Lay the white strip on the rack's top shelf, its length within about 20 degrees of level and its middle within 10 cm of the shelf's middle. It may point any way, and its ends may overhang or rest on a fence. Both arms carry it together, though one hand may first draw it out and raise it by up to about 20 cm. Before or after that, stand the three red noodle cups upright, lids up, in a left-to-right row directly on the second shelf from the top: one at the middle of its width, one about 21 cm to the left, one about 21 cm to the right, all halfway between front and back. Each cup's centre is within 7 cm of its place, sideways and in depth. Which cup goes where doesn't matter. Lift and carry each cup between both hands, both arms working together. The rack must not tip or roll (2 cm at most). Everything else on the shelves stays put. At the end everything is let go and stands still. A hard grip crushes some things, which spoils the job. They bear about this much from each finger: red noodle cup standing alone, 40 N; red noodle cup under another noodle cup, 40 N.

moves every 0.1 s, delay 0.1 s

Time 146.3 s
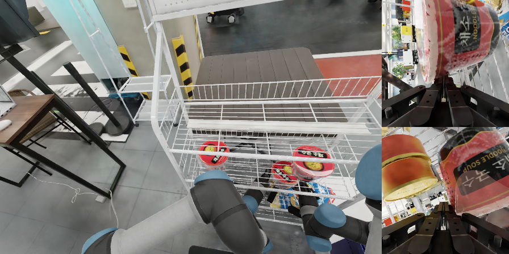C549 R603730330527529592417460538002 L569734349560538570478593469001

R484492482 L490488482
R483491481 L489488481
R483491481 L489487480
R484492483 L490488482
R484492483 L490488482
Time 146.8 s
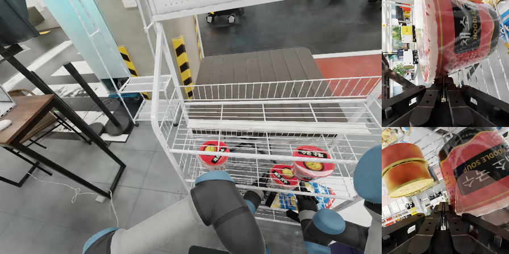C549 R598728325527529592417460538002 L565732344560538570478593469001

R484492483 L490488482
R484491482 L490488482
R483491482 L490487481
R483490481 L489487481
R483490481 L489487480
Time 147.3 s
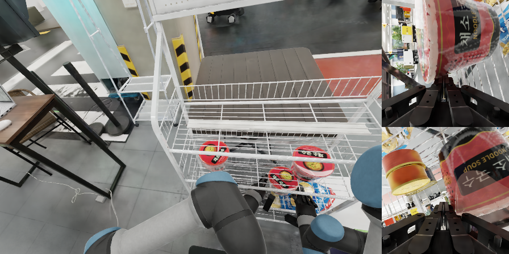C549 R594726320527529592417460538002 L561730339560538570478593469001

R483490481 L489487480
R484491483 L490488482
R484491483 L490488482
R484491483 L490488482
R484491482 L490488481
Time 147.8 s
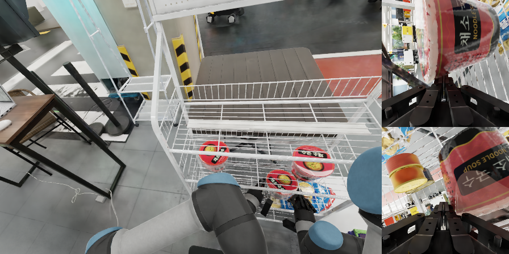C549 R590724315527529592417460538002 L556727334560538570478593469001

R484490481 L490488481
R484490481 L490487481
R483490481 L489487480
R483490481 L489487480
R483490481 L489487480
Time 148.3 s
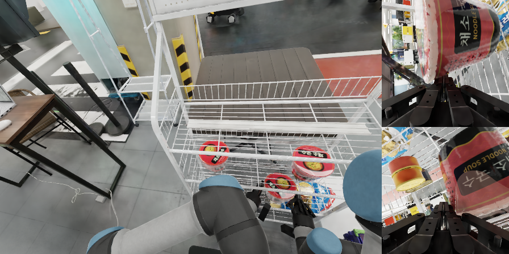C549 R586721310527529592417460538002 L552725328560538570478593469001

R487492485 L493489485
R487492486 L493489485
R487492485 L493489485
R485491484 L491488483
R484490483 L490487482
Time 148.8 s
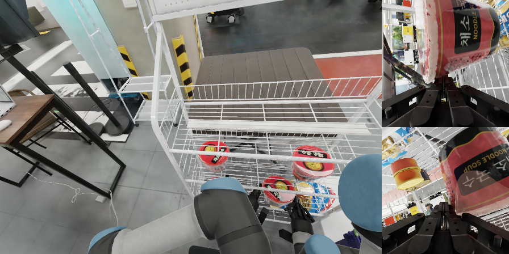C549 R582719305527529592417460538002 L549723324560538570478593469001

R484489482 L489487481
R484489482 L489487481500500499499
R484489482 L489487481
R484489482 L490487481
R484489482 L490486481
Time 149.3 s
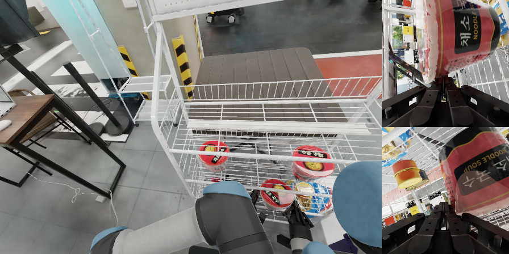C549 R578716300527529592417460538002 L544720319560538571478593469001

R484489482 L490486481
R484488482 L490486481
R484488482 L489486481
R484488481 L489486481
R484488481 L489486481
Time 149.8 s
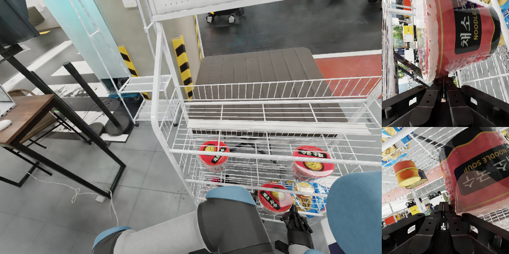C549 R573713295528529592417460538002 L540717314560538571478593469001

R484488481 L490485481
R484488482 L490485481
R487490486 L493488485
R487490486 L493488485
R487489486 L493487485
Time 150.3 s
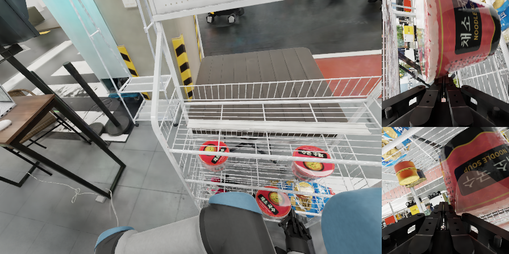C549 R569710290528529592417460538002 L536713309560538571478593469001

R486488485 L492486484
R486487484 L491484483
R485486484 L490484482
R486486484 L491484483
R486485485 L491483483
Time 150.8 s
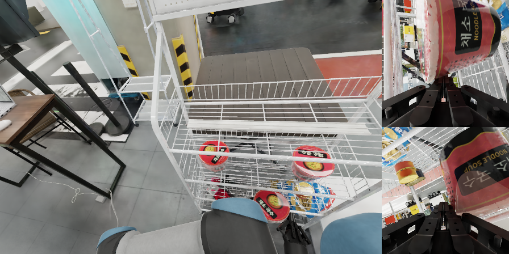C549 R566707286528529592417460538002 L532710304560538571478593469001

R486484485 L491482484
R486483486 L491482484
R486483486 L491481484
R486483486 L491482485
R486482487 L491481486
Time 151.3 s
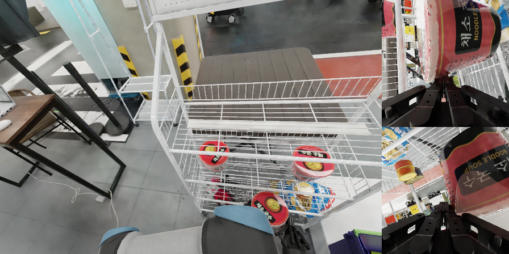C549 R562702281528529592417460538002 L529705300560538571478593469001

R486481488 L492480487
R487480489500499500498 L492479488
R487480491 L491478488500500499499
R489483493 L493482490
R490482495 L494481491
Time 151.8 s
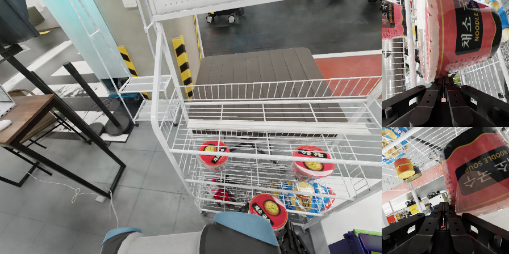C549 R558697278527529592416460538002 L525700297560538571478593469001

R490481496 L494481493
R490479496501499500498 L494479493
R490479497 L494479494
R490478498 L494478494500500499499
R490477499500498501498 L494477495
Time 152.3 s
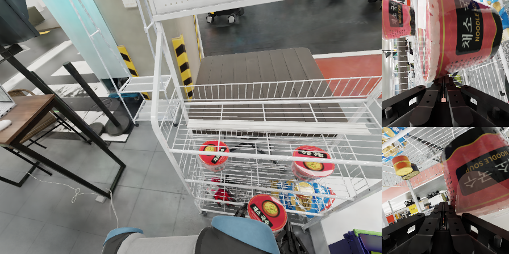C549 R556692276527529592416461537002 L523695295560537571479593469001

R490476500 L494477496
R491477501 L495478497500499499499
R492476502 L495477499
R492476503 L496477500
R493475504 L496476501
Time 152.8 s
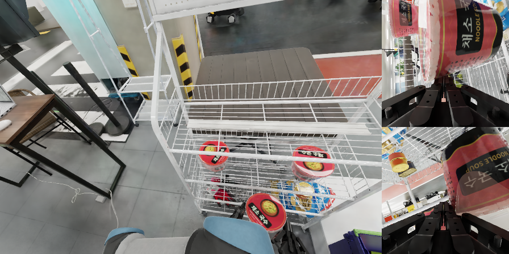C549 R554685275526530592416460537002 L520688294559537572480593469001

R493474505501499500498 L496476501
R494478505 L497479501
R494478506 L497480503500499500499
R494478508501498500498 L498479505
R494477509 L498479506
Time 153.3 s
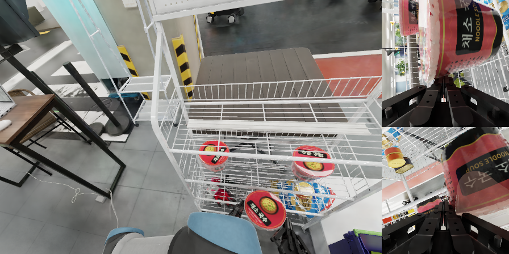C549 R552679276525530592416460536002 L519682295559537572480593469001

R494478510 L498479507
R495478512 L499479508
R496478513501498501498 L499480509500499500499
R496478515 L499480511
R497480514 L500482510
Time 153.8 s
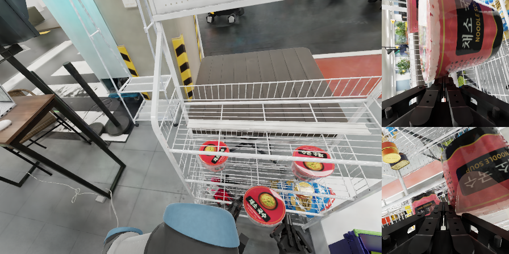C549 R551673279524530592415460535002 L518676297558537573480593469001

R497481515501498501498 L501483512499499500499
R498482517 L501483513
R499482518500498500498 L502483515499499499499
R499484518 L502485514
R500485519500498500498 L503486515500499499499
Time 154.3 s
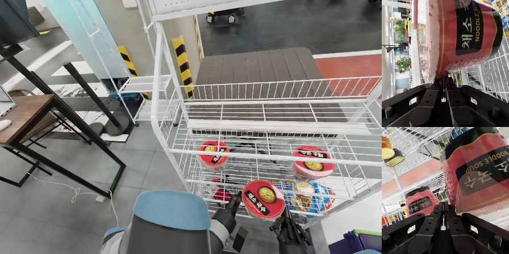C549 R551668283523530593415460534002 L517671301556537574480593468001

R501486520 L504487517
R501486521501497500498 L504487518500498500499
R501488519 L504488516
R502489520 L505490517
R502490521 L505491518
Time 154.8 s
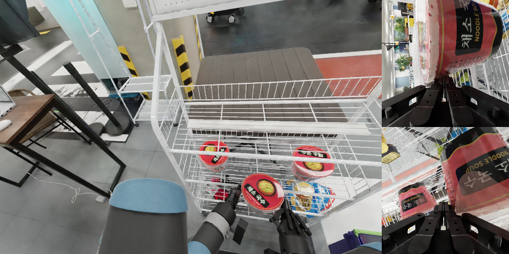C549 R551664289521530593414460532002 L517667305555537575481593468001

R503491523500498500498 L506492520500499499499
R503492524 L506492521
R502494520 L506493517
R503495521500498500498 L506494518500499499499
R503496521 L506495518
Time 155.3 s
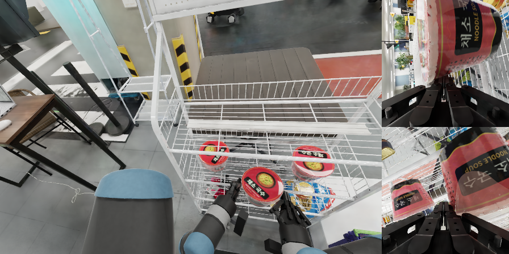C549 R553662295520530593414460531002 L518665311554537575481593468001

R504497523500497501498 L507496520500499500499
R504497524 L507496521500498500499
R504498525 L507496522
R504498524501498500498 L507496522
R504499525501498500498 L507497522
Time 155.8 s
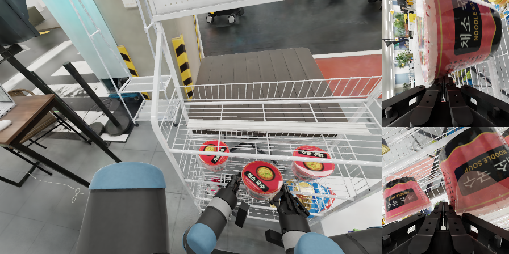C549 R554661301518530594413460530002 L520665317553537576482593467001

R505499525 L508498522500499499499
R505500525500497500498 L508499523
R505500525 L508500523500498499499
R505500525 L508501523
R505501525 L508501523
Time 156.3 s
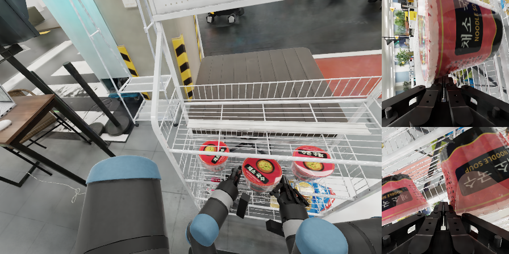C549 R556661308517529594413460528002 L521664323552537577483593467001

R505501525500498500498 L508501522
R505501525 L508502522500499500499
R503501521500498500498 L507502518
R503501521 L507502519
R504502521500497500498 L507503519500499500499
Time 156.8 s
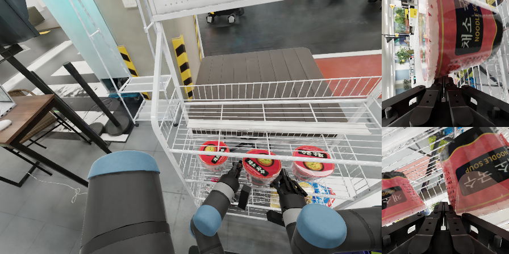C549 R558661315515530594412460527002 L523664330550537578484593467001

R504502523 L507503520
R505502524 L508504521500499500499
R505503524 L508504521
R504502523501498500498 L508504520500499500499
R504502521 L507504519
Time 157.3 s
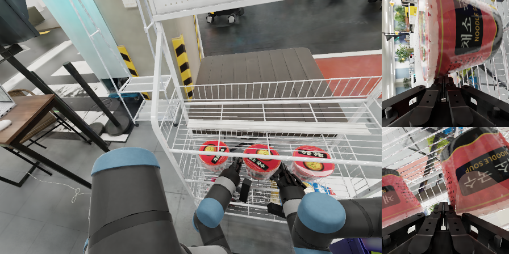C549 R559662322514530594412460525002 L524665335549537579484593467001

R503502520501497500498 L507503518500499500499
R503502518 L506503516
R502502515 L506503513
R501501512 L505503511
R501501510 L505502509
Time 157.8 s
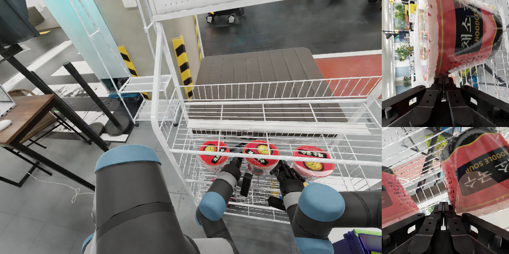C549 R561663327512529595411460524002 L525665340548537580485593466001

R500503507 L504505506
R499506505 L503507504
R499508503 L503508502
R499508502 L503509501
R499508501 L503509501
